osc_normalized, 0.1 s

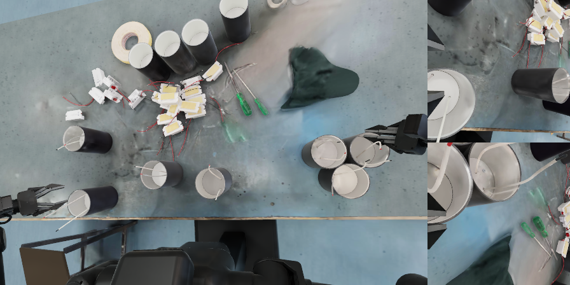R 357 -547 170, 22 61 -76, 94 -34 1, 9. L 221 499 205, 18 -62 -76, -96 -27 -1, 47. Camera 284 -228 909, 12 20 -97, -6 -98 -21

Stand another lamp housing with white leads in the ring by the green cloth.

[0.002, 0.001, -0.013, 0.000, 0.000, 0.000, 1.00, 0.000, 0.000, 0.000, 0.000, 0.000, 0.000, 0.13]
